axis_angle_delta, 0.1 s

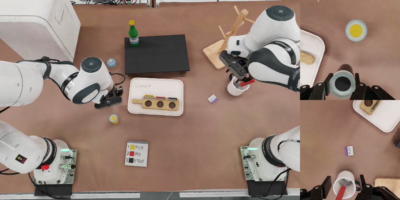R 307 -336 262, 0 0 -100, 83 56 0, 58. L 265 233 100, 2 2 -100, -31 95 1, 44. Camera -96 26 1037, 35 1 -94, -1 -100 -2

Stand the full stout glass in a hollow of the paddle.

right position: 0.0 0.0 0.0; rotation: 0.63 -0.59 -0.50 0.1
left position: -0.2 -5.3 0.8; rotation: -0.16 0.24 -0.96 4.1; gripper: 0.4
